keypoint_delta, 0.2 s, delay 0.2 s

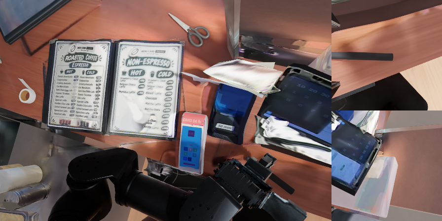R 277 587 -74, -25 28 93, 96 -4 27, 107. L 66 780 -101, 27 96 -2, -58 14 -81, 78. Camera 871, -23 97 9, 97 23 0

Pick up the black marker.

R500500500500500500500500499 L521531495493499492503502496
